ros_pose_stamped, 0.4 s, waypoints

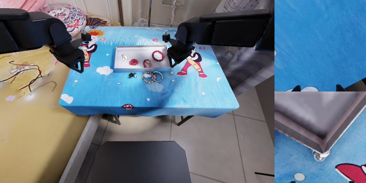R 601 -162 71, -1 0 -100, 59 -81 0, 40. L 523 262 123, 1 0 -100, -57 -82 0, 29. Base. Camera 217 26 469, 50 -1 -87, -1 -100 0
right_pose: {position: {x: 0.6012, y: -0.1622, z: 0.0705}, orientation: {x: 0.950, y: 0.312, z: -0.004, w: 0.001}}
right_gripper: {position: 0.0395}
left_pose: {position: {x: 0.5230, y: 0.2621, z: 0.1234}, orientation: {x: 0.955, y: -0.298, z: 0.003, w: 0.000}}
left_gripper: {position: 0.0286}
base: {forward: 0.0000, left: 0.0000, turn_left: 0.000}

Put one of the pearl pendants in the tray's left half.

right_pose: {position: {x: 0.6078, y: -0.1694, z: 0.0698}, orientation: {x: 0.972, y: 0.235, z: 0.011, w: 0.009}}
right_gripper: {position: 0.0409}
left_pose: {position: {x: 0.5230, y: 0.2622, z: 0.1233}, orientation: {x: 0.955, y: -0.297, z: 0.002, w: 0.000}}
left_gripper: {position: 0.0302}
